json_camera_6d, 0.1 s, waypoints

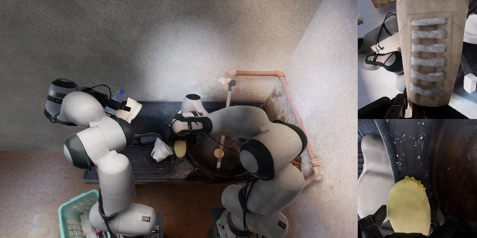R 10 159 1193, -16 75 65, 99 13 10, 89. L -244 -46 1010, 95 30 4, -9 16 98, 11. Camera 1102, -1 -55 -84
{"right": {"position": [0.010, 0.159, 1.193], "rotation": [0.008, -0.653, 0.757, 0.987, 0.125, 0.098], "gripper": 0.089}, "left": {"position": [-0.244, -0.046, 1.010], "rotation": [-0.287, 0.940, -0.182, -0.092, 0.162, 0.983], "gripper": 0.011}}

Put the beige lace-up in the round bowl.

{"right": {"position": [0.010, 0.148, 1.176], "rotation": [0.006, -0.660, 0.751, 0.988, 0.122, 0.100], "gripper": 0.089}, "left": {"position": [-0.243, -0.046, 1.010], "rotation": [-0.289, 0.940, -0.180, -0.092, 0.159, 0.983], "gripper": 0.000}}
